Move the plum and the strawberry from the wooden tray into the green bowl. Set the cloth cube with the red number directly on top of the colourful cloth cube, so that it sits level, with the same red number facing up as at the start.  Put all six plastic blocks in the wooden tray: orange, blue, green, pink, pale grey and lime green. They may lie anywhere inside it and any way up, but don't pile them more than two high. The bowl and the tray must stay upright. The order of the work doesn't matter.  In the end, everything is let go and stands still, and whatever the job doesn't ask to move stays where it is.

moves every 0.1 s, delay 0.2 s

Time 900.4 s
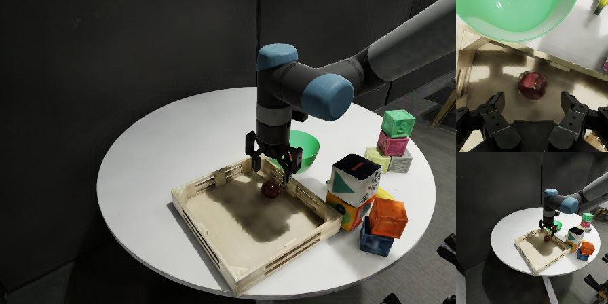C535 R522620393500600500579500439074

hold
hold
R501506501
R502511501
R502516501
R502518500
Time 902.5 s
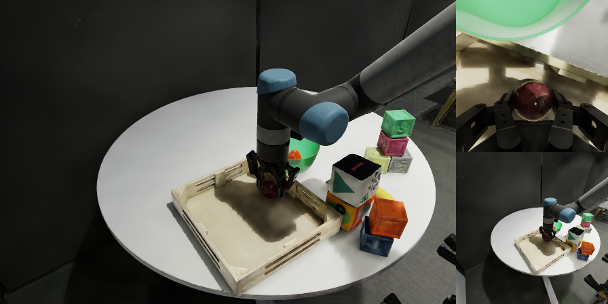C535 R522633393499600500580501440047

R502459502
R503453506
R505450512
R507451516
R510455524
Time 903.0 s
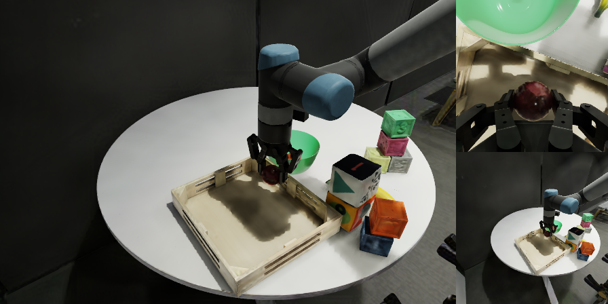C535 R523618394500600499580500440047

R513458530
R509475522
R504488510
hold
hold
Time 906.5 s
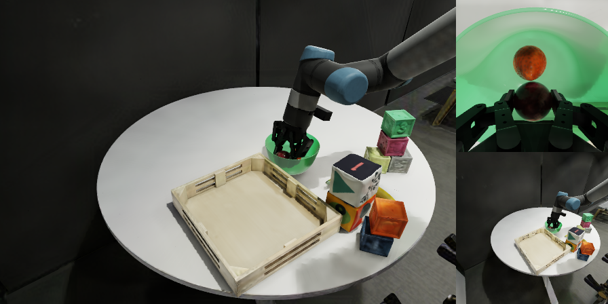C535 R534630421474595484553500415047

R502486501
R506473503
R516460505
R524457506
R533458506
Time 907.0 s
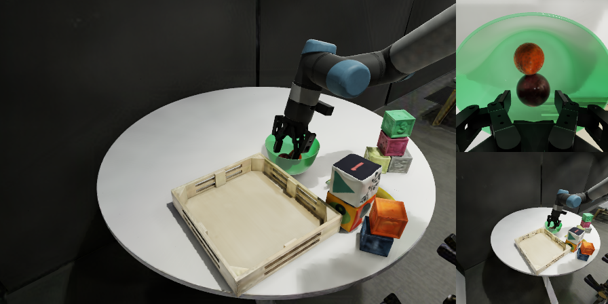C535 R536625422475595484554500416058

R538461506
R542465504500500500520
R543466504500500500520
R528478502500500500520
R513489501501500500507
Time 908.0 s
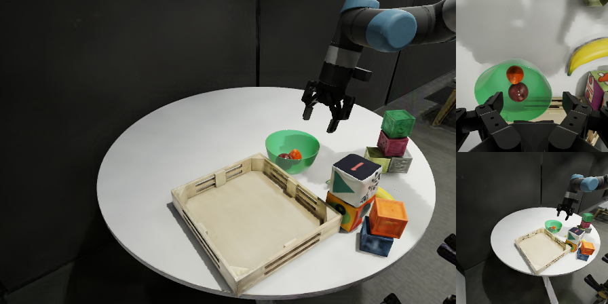C535 R556604424474595484554500416078

hold
hold
hold
R534494506501509494500
R610480513505528483500
R601481511505526485500
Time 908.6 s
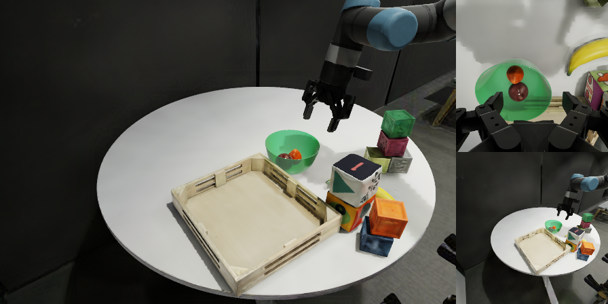C535 R556604424474595484554500416078

R629475502507535481500
R605479494506530484500
R587482494505525486500
R523494499502507496500
hold
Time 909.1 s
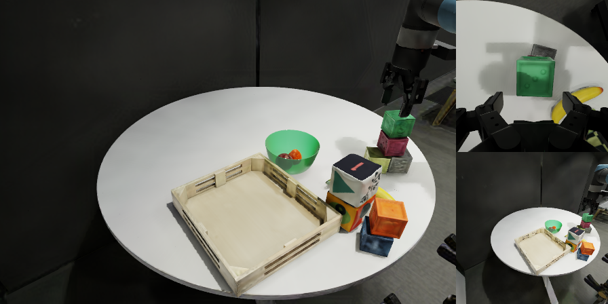C535 R607594425498600499508500400078

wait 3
R499506501500499500500
R497512501
R498517500
R498518499
R499518499
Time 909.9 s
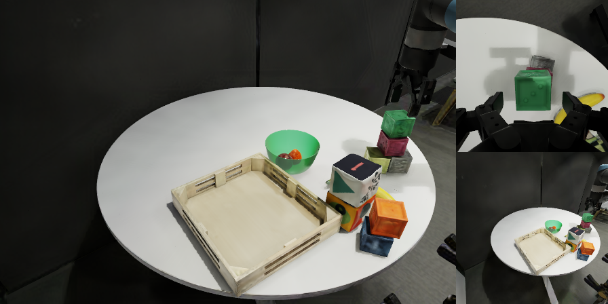C535 R610596425500600501506501400078

R499519499
R499519499
R499518498
R499513498
R499510498
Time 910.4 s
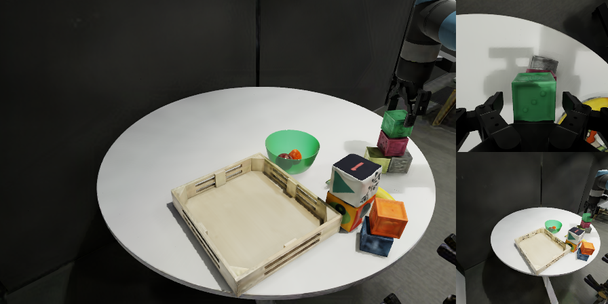C535 R610603426500600501506501400078

R499506499499499500460
R499504499499499500460
R499502499499499500460
R499502499499500500460
R499502499499500500460
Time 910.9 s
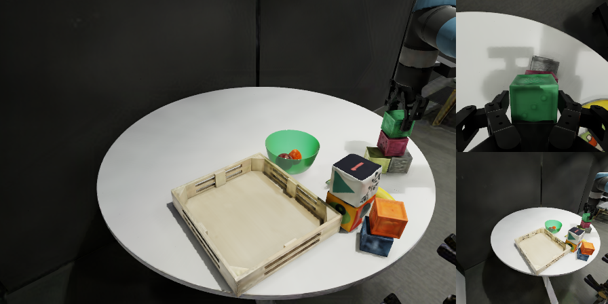C535 R610605425500600500506500400055

R499501499500500500460
R496488498500500500460
R493475497500500500460
R478463492
R465460489
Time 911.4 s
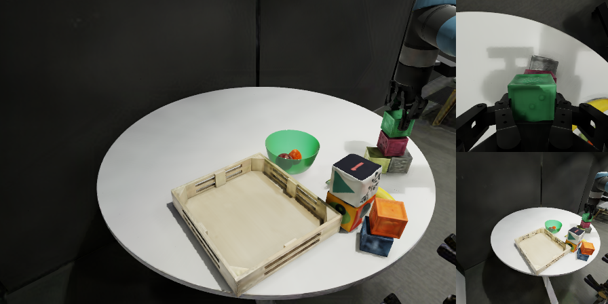C535 R609603425500600500506500400045

R455460486
R454462486
R470476490
R487488496
R499497500
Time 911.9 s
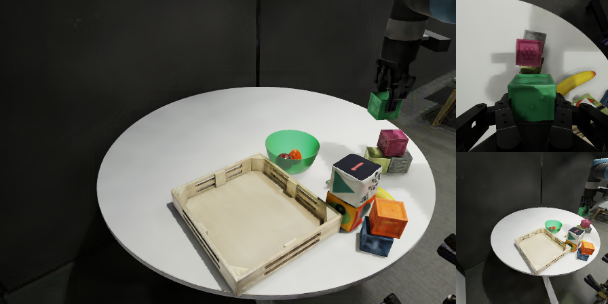C535 R593587420500600500506500400045

R500497500
R500497500
hold
hold
hold
R492502501500498500490
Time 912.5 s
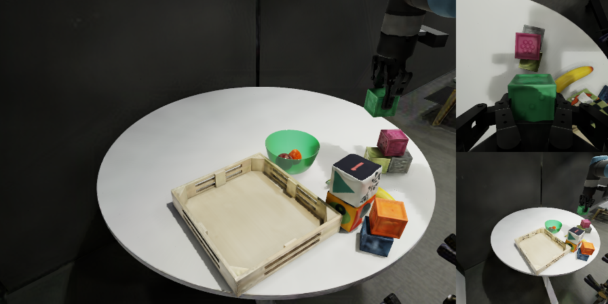C535 R592586419500600500506500400045

R470508503500495500490
R437517504500491500490
R404528500500487500490
R379537490500484500490
R362546475499482500490
R355552459499481500490
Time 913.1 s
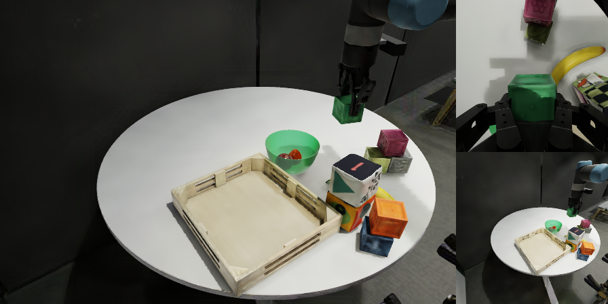C535 R567592420500600500519501402045

R407536468499488500490
R412537459500488500490
R408540448500488500490
R388551429500484500490
R416542438499488500490
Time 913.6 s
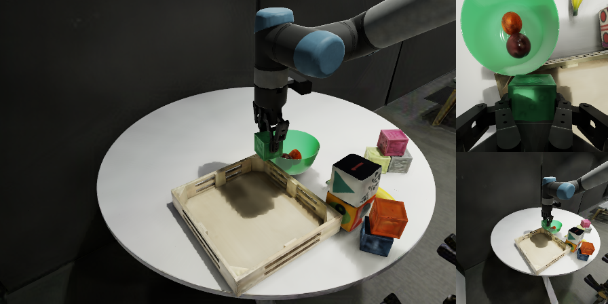C535 R515609405500600500541500409045

R449528457499492500490
R478515480500497500490
R495506494
R500504499
R500504498
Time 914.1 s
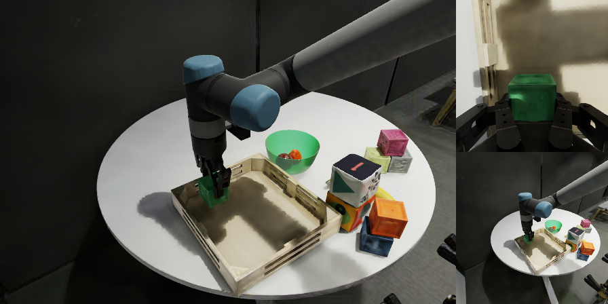C535 R486622385499600500554501416045

R500504498
R500503499
R500502499
R500502499
hold
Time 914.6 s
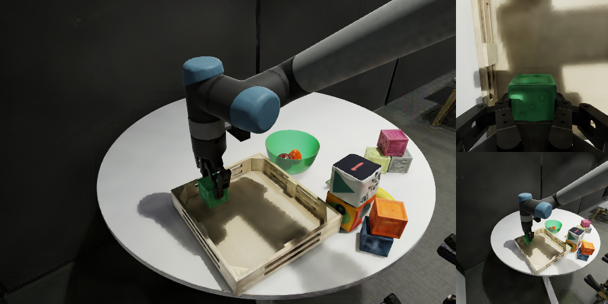C535 R486622385499600500554501416045

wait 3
R500506500
R500511500
R500516500
R500516500
R500514500
R500510500
R501507500
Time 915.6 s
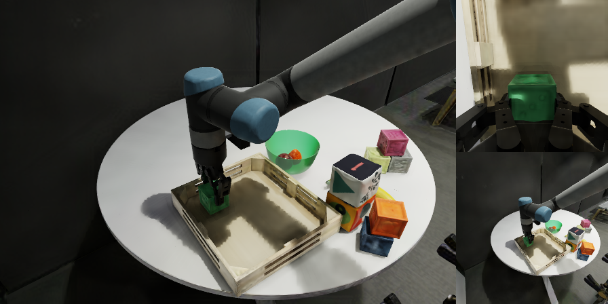C535 R486627385499600500554501416045

R501504500500500499521
R501502500500500499521
R500500500500500500521
R500499500500500500517
R500485500
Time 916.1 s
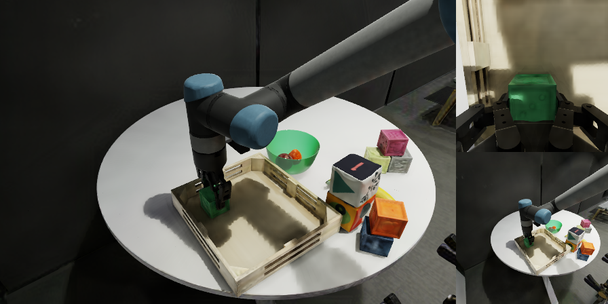C535 R486631385500600500554500416056

R500470501
R509459504500500501512
R518457508500500501512
R515471507500500501512
R506485504
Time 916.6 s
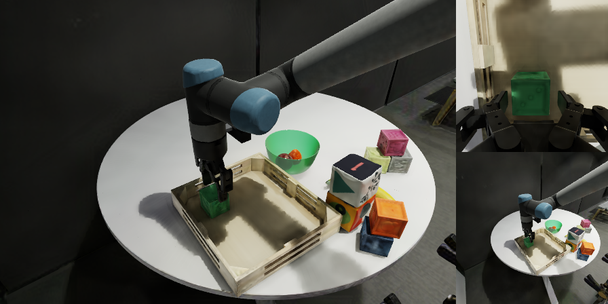C535 R488622385500600500554499416071

R500496501
R500497501
R500497501
R500497502
R500497501
R500498501
hold
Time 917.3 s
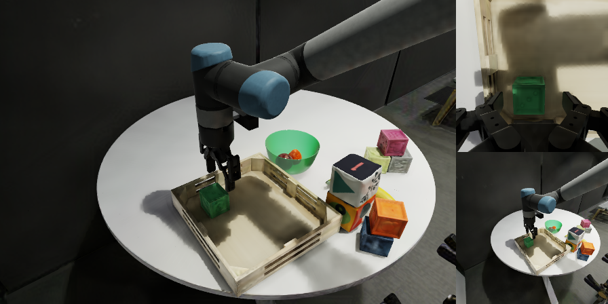C535 R491617386500600499554500416078

hold
hold
R509498508500501500500
R532496527500505500500
R567492552500511500500
R602489570500516500500
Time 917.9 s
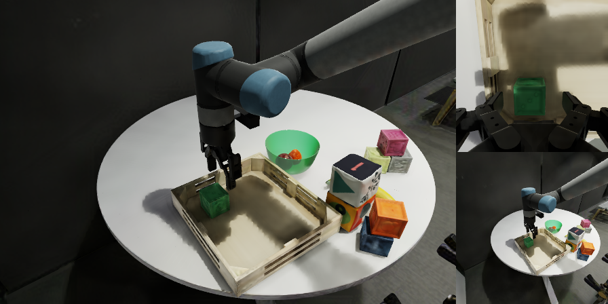C535 R493616388500600500553500415078

R631487576500520500500
R590491548500514500500
R600492541501515500500
R619492536501517500500
R605493530500515500500
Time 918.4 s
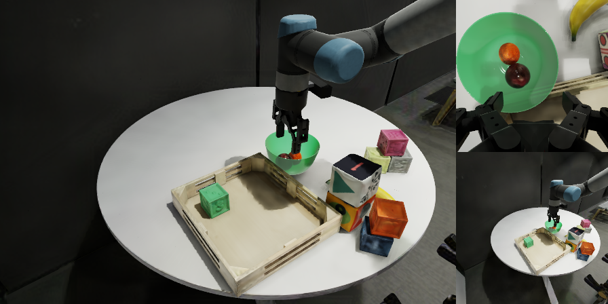C535 R536611414500600499532500405078

R600493518500515500500
R605494509500516500500
R629493506500519500500
R598495497500515500500
R560498495500509500500
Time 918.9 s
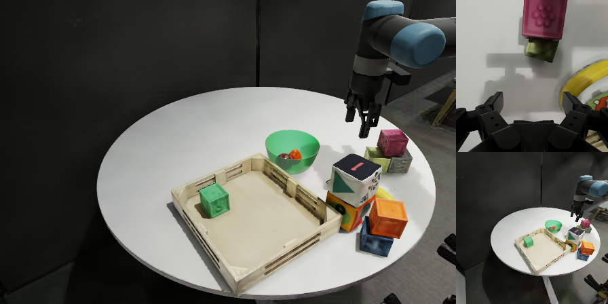C535 R582608424499600500509500400078

R526500496500504500500
R506501499
hold
hold
hold
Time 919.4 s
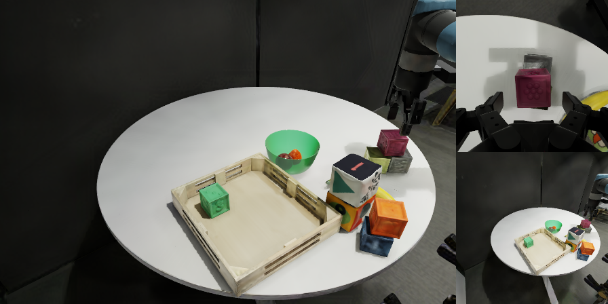C535 R609607423499600500495500400078

R499506499500498500500
R499511499500496500500
R499516499500497500500
R499518499
R499520498
R499520498
R499520498
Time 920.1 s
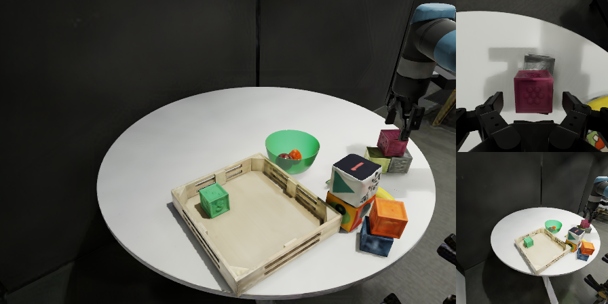C535 R609611423499600501498501400078

R499518499
R499514499
R499510499
R499506498499500500460
R499505498499500500460
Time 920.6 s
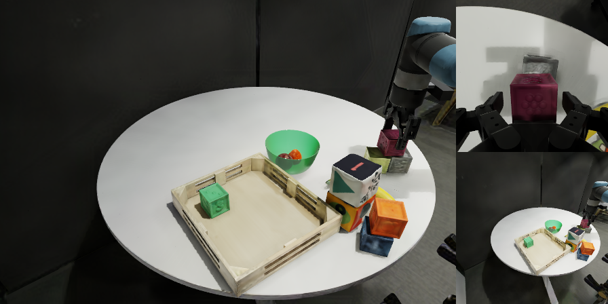C535 R609618423499600501498501400078

R499504498499500500460
R499503499500500500460
R499502499500500500460
R499502499500500500460
R497488498499500500460
